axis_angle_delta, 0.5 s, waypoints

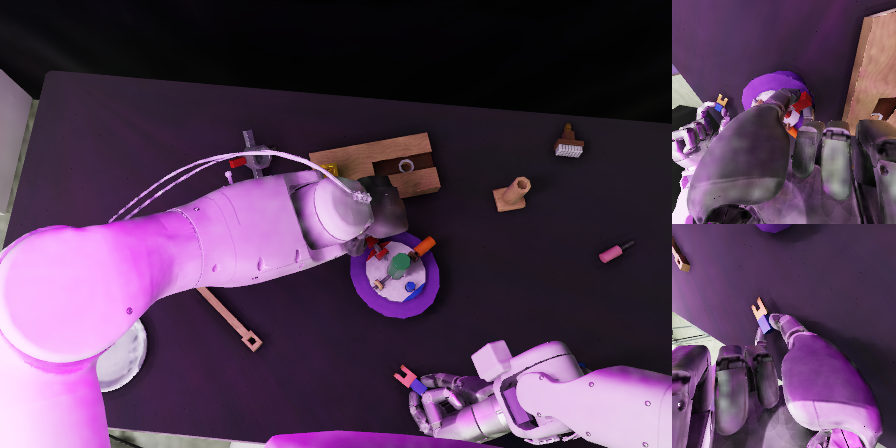R 237 -80 26, 42 64 -65, 84 -55 0, 13, tips -43 -84 195, -41 -106 196, -24 -78 97, -4 -79 90, 16 -86 80. L 451 21 68, -8 14 -99, 72 -68 -16, 13, tips -40 89 191, -41 111 192, -24 82 99, -5 83 92, 16 87 82. Camera 238 50 953, 26 3 -97, 11 -99 0

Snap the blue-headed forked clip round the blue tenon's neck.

right position: 0.1 -0.1 2.2; rotation: -0.80 -0.14 -0.58 0.1; gripper: 0.0
left position: 0.0 0.0 0.0; rotation: -0.52 0.53 -0.67 0.1; gripper: 0.0; thumb: 0.0 0.0 0.0; index: 0.0 0.0 0.0; middle: 0.0 0.0 0.0; ring: 0.0 0.0 0.0
